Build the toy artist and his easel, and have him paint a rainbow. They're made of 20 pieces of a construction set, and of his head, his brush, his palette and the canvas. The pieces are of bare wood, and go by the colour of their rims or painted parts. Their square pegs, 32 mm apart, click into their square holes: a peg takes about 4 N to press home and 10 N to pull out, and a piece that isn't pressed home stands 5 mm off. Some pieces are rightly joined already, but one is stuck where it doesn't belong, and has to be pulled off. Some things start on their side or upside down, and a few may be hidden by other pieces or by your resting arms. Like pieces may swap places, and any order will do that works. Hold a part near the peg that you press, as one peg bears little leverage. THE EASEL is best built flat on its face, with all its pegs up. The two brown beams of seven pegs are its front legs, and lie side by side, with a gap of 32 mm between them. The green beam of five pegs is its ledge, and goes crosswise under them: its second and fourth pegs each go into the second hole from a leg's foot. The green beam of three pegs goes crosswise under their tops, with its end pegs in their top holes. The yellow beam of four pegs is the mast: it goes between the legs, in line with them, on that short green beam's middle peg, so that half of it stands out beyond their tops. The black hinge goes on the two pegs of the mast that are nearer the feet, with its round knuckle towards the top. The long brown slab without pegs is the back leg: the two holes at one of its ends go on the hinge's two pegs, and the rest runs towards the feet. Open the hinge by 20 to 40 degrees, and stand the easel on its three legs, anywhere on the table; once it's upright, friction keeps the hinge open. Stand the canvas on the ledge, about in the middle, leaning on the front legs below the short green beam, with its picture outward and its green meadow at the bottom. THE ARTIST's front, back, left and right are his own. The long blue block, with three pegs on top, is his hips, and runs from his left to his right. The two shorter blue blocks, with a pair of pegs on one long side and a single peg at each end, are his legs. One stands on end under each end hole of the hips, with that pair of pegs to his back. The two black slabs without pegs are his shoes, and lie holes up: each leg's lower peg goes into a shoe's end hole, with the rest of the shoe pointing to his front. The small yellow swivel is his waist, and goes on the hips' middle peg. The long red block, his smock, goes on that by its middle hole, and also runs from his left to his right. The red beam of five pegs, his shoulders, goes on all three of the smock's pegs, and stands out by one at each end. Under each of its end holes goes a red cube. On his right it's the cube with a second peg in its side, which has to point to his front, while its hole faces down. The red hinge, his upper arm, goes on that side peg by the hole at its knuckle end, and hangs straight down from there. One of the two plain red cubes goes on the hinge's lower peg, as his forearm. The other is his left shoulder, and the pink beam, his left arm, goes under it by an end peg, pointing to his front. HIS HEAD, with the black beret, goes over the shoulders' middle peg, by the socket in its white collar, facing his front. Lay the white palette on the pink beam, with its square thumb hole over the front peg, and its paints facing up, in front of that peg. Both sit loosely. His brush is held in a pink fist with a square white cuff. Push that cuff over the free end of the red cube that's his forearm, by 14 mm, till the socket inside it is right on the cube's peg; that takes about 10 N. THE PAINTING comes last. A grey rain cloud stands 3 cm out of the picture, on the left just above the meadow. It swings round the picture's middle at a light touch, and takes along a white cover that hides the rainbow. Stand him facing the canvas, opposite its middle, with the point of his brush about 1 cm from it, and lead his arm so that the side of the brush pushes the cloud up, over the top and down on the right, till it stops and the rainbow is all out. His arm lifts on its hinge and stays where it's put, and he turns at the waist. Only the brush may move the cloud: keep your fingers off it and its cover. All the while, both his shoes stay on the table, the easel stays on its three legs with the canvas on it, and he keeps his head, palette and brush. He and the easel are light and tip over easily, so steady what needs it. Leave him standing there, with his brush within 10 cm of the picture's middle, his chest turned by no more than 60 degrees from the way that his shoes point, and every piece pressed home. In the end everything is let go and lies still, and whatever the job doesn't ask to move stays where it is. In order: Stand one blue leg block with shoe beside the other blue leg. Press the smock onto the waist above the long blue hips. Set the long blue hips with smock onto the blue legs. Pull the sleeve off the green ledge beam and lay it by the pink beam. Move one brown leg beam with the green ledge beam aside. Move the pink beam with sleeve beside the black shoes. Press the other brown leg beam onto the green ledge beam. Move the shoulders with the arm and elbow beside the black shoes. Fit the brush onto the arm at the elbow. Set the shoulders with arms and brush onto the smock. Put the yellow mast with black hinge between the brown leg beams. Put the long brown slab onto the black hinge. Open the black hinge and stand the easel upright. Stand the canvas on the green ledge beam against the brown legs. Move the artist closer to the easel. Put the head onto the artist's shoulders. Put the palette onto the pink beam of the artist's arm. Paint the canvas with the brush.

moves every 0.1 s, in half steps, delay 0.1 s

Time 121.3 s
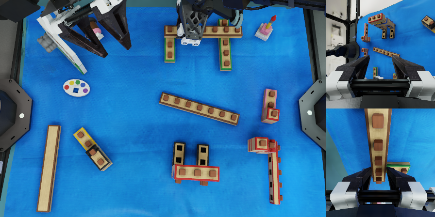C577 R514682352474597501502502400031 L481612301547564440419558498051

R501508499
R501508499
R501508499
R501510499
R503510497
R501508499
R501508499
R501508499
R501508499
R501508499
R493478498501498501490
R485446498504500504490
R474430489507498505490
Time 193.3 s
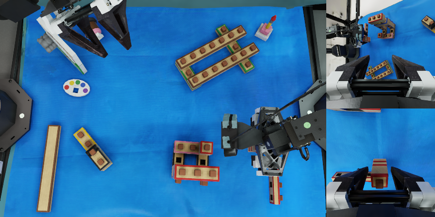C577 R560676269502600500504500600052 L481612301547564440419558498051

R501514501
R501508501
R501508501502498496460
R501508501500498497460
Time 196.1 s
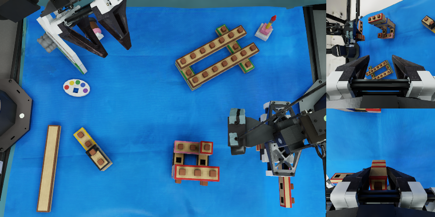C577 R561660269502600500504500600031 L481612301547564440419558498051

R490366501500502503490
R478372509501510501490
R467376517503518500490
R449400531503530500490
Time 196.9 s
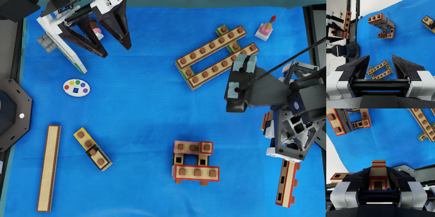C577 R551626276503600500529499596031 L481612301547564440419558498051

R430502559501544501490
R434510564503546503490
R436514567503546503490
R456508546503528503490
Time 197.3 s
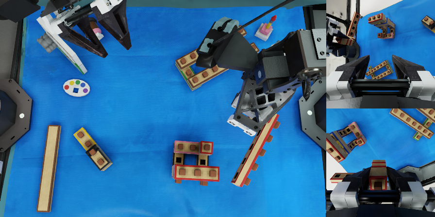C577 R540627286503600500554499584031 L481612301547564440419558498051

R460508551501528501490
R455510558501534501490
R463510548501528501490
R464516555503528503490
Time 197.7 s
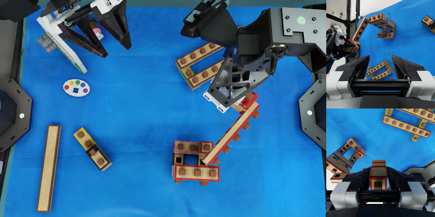C577 R534630295503600500569498572031 L481612301547564440419558498051

R462524557503530503490
R467522550503524503490
R471524543503518503490
R473530536503516503490
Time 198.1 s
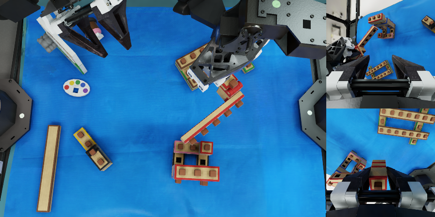C577 R530634303503600500579498561030 L481612301547564440419558498051

R476538530503514503490
R483544529503510500490
R486548524501508499490
R491550519501506499490
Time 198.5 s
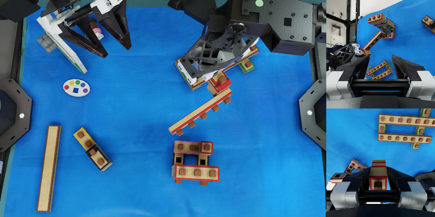C577 R526640307501600500583499556030 L481612301547564440419558498051

R494552514
R495552513
R498552510
R498552513
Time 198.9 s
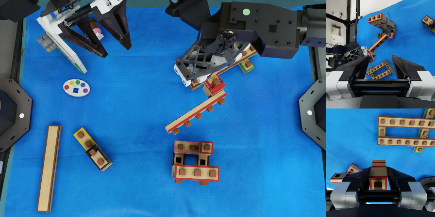C577 R525649308502600500584499555030 L481612301547564440419558498051

R501552513500504500490
R501552510
R504554510
R505550509
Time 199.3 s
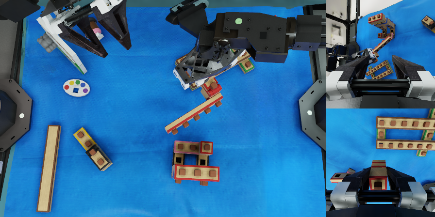C577 R526657309502600500584499554030 L481612301547564440419558498051

R504536507
R503530506
R504530507
R502528509
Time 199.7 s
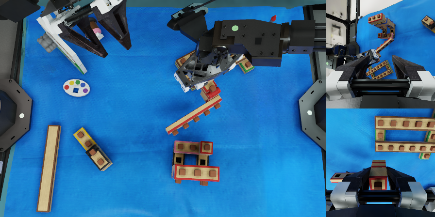C577 R526663309501600500585499553030 L481612301547564440419558498051

R502524509
R501516507
R503516506
R503516506
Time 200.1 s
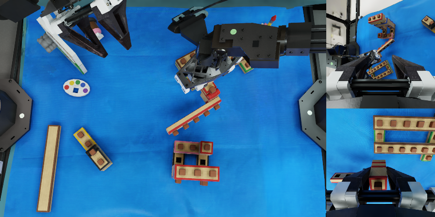C577 R527667310501600500585499553030 L481612301547564440419558498051

R503520506
R505520506499500499490
R504516507
R501508507
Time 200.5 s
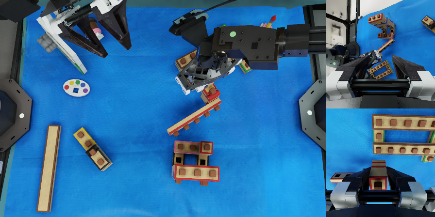C577 R528669310501600499585499553030 L481612301547564440419558498051

R500506506
R500504506
R500504506
R500504506
R500504506
R500504506
R500504506
R500504506
R500504506
R500504506
R500504506
R500510506500502500490
R501516507
R501524510500504500490
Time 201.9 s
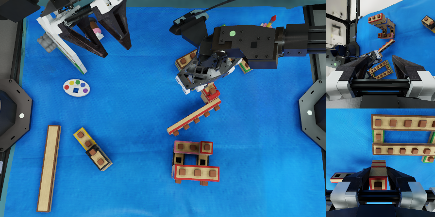C577 R528670310501600499585500553030 L481612301547564440419558498051

R502526509
R502526509501504499490
R501526507
R501518507
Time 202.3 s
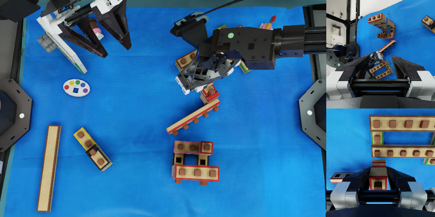C577 R528674310501600498586500551030 L481612301547564440419558498051

R502516509501502501490
R502518509
R502514509
R501512507501502499490
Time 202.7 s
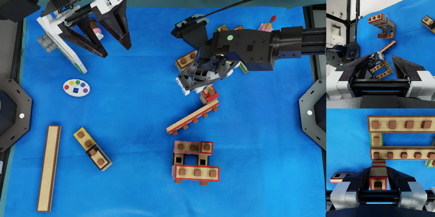C577 R528676311500600498586501551030 L481612301547564440419558498051

R504512504
R504510504
R503504503
R500504506
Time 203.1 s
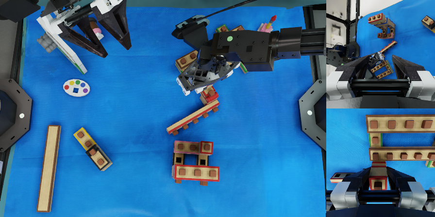C577 R528677311500600498586501551030 L481612301547564440419558498051

R500504506
R503504506
R500504506
R501504504
R501504504
R500504506
R501504504
R500504506
R501504507
R500504506
R501502504
R500504506
R495498507
R493492510501498499490
R498498510
R501502507503500497490
R503502506
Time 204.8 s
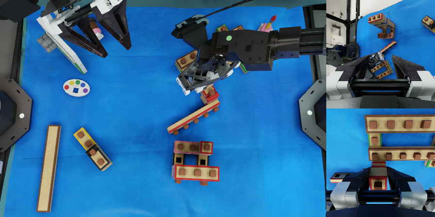C577 R529677311502600498586499551030 L481612301547564440419558498051

R501502504
R499502501500500500490
R497502503
R497504503
R498502504
R500502503
hold
R500502503
hold
R500502503
R500502503
hold
R493496510
R488490517503500503490
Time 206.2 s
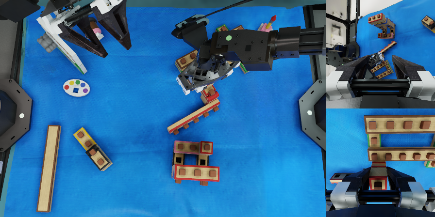C577 R529677311502600498586499550030 L481612301547564440419558498051

R487490515
R490492512
R495496507
R497500503500500500490
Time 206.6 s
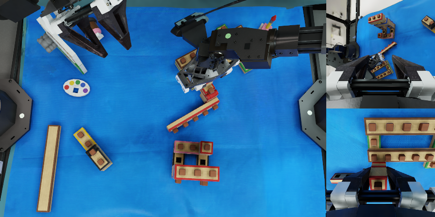C577 R528677313502600499587499550030 L481612301547564440419558498051

hold
hold
R498498504
hold
R496496504
R497496503
R497496503
R497496503
R497496503
R496496501
R497496503
R497496503
R497496503
R497496503
R496496501
R496496501
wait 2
R497492500501500501490
R494486497503500503490
R496488496501500504518
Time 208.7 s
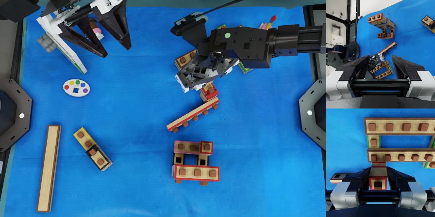C577 R528677313502600499586498550030 L481612301547564440419558498051

R496490496501500504518
R494488497501500504516
R497490494
R497490494
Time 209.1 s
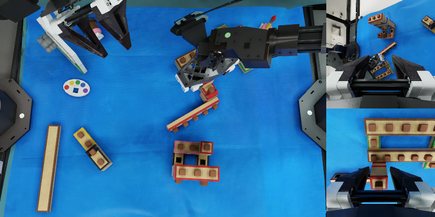C577 R528677313502600499586499550047 L481612301547564440419558498051

R497490494
R497490494
R495472494
R492456494
R493438493
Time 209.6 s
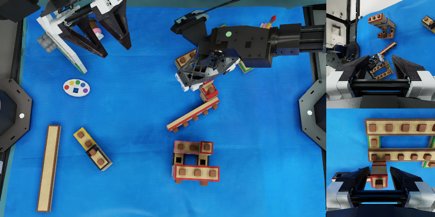C577 R528675313502600500587499550047 L481612301547564440419558498051

R495426491
R508434514505500506500
R517444539511502512500
R524460562516506515500
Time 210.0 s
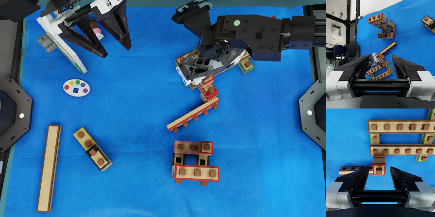C577 R528664314500600501587500550047 L481612301547564440419558498051

R537474575521508516500
R538482577523508517500
R526488549515504511500
R529490546515504511500
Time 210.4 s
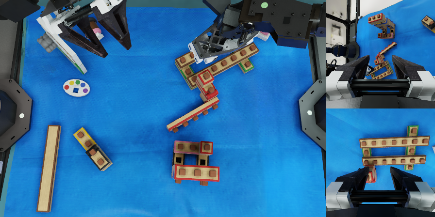C577 R533658327490599513589503546047 L481612301547564440419558498051

R537490555518504511500
R544484568522506515500
R533490551517504509500
R536490545518502508500
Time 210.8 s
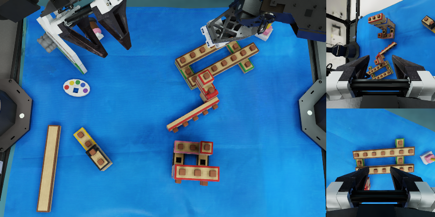C577 R538655336483595524590506543047 L481612301547564440419558498051

R543490547521502511500
R551484559524504514500
R560484562528504512500
R561482558529502511500
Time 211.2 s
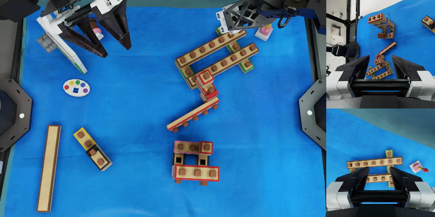C577 R545651345476590537591507541047 L481612301547564440419558498051

R559484549528500510500
R560486548528500510500
R565488546529498508500
R558490539527498505500
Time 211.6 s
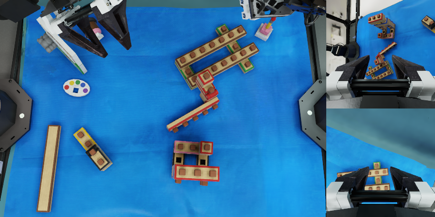C577 R556646355469579553591507542047 L481612301547564440419558498051

R561492536530498505500
R565494535534496504500
R554500529527496502500
R557506524527492500500
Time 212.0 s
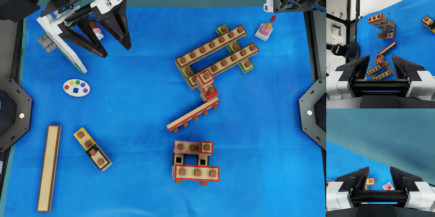C577 R567643362465566567590503544047 L481612301547564440419558498051

R564512522533488497500
R569522515534482493511
R565538505533476489511
R547548495523476490506
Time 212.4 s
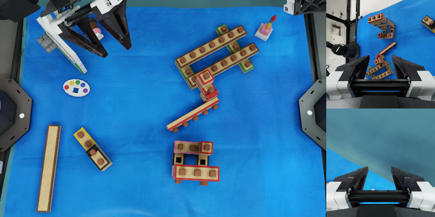C577 R579643365461550577586491550055 L481612301547564440419558498051

R527552486507478493500
R521566473500470489500
R514560474499474487500
R511572468490474493500
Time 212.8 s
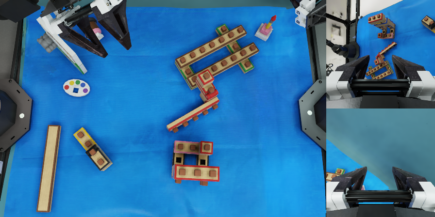C577 R585648364452544576578481560058 L481612301547564440419558498051

R505584458482470495500
R506578459479474498500
R505574449476474503500
R498572436471472507500
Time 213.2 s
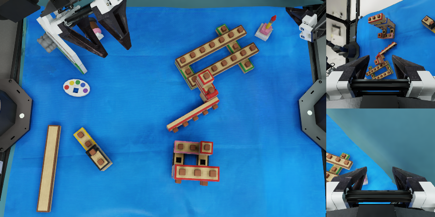C577 R587658359443550565566482573058 L481612301547564440419558498051

R499560446474478507500
R492560450475478515500
R485562451477478519500
R489550459478486518500
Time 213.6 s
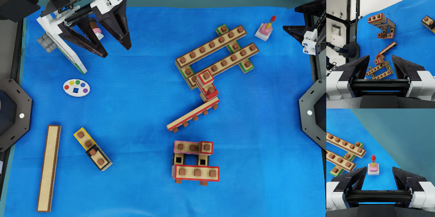C577 R587667351432554549554492584058 L481612301547564440419558498051

R491544478487494512500
R490542495493498507500
R493542501494502505500
R492536500493502504500
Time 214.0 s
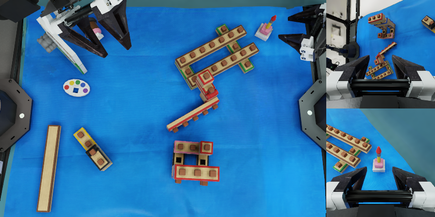C577 R586674350427552544550497586058 L481612301547564440419558498051

R492530497494502503500
R490524493496500504500
R493522493
R495524491494500503500
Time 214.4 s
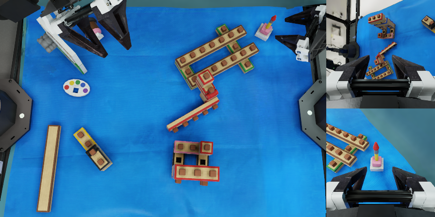C577 R586678351427552545551497586058 L481612301547564440419558498051

R493524493493500501500
R495524494
R493516493
R495512491
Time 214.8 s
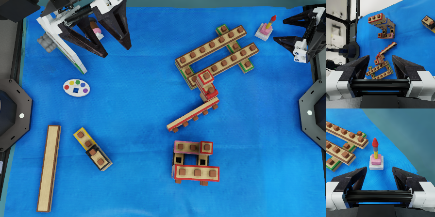C577 R586680352428553545551497586058 L481612301547564440419558498051

R493508490
R493508490
R493506490
R492506491
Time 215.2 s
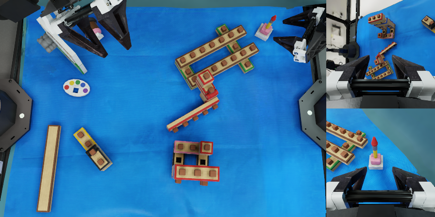C577 R586681352428553545551497586058 L481612301547564440419558498051

R493506490
R493506490
R495506491
R495506491
R493506490
R495506491
R493506490
R495506491
R486516491496500501500
R479524492
R470530495496500501500
R470530497
R476524498
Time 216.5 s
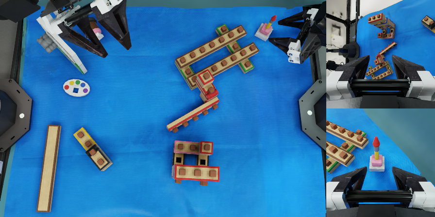C577 R583684353428553545551496586058 L481612301547564440419558498051

R480520499
R482518498
R482516498
R487514495
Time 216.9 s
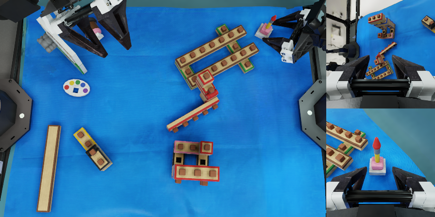C577 R580686354428553545552497586058 L481612301547564440419558498051

R486514494
R486514497
R485514495
R489510494
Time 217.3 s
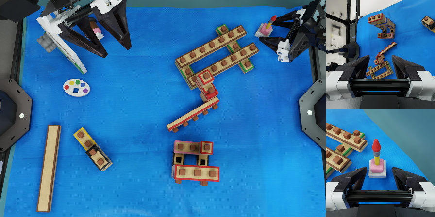C577 R578687355428553545552497586058 L481612301547564440419558498051

R495506491
R498504491497500500460
R496504490497500500460
R496504490499500501460
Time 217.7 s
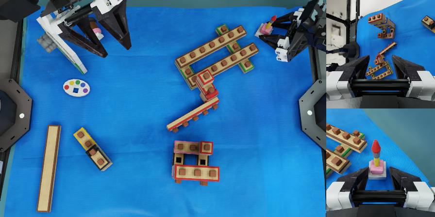C577 R578688356428553545552497586041 L481612301547564440419558498051

R496504490499500501464
R496506487496500501464
R495506486496500501464
R496506487
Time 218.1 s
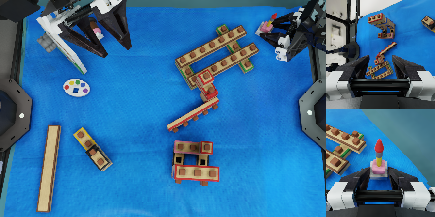C577 R578687356429553546552496585037 L481612301547564440419558498051

R496506484
R496506484
R496508484
R496506487
R496508484
R496506484
R496506484
R496508484
R496508484
R496508484
R496508484
R496508484
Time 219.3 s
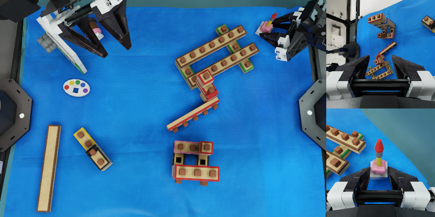C577 R578687356429552547552496585037 L481612301547564440419558498051

R498506486
R498506489
R500504494
R499502493
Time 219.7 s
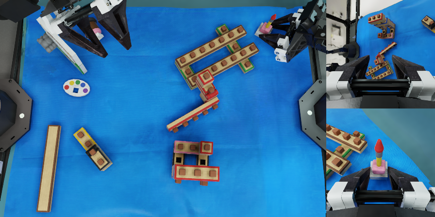C577 R577688356428552546552497585037 L481612301547564440419558498051

R499504493
R500504494
R500502494
R499502493
R499504493
R499504493
R500502494
R500504494
R500504494
R500502494
R499504493
R503482494
R506462495496502498490
R504436499499500499490
R497422500503498497490
R466422496507484502490
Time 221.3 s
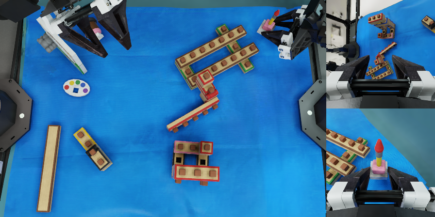C577 R577680354428553544552499585037 L481612301547564440419558498051

R437426493508470506490
R420444481505460506490
R419456480504460504490
R441470486503470503490
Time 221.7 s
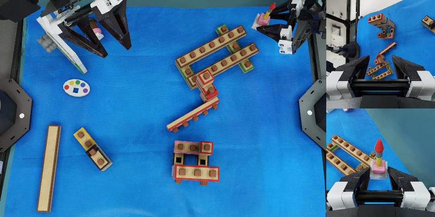C577 R567670351420551532537499593037 L481612301547564440419558498051

R443470485503472503490
R440470479501470504490
R444472481501474504490
R444470475503472503490
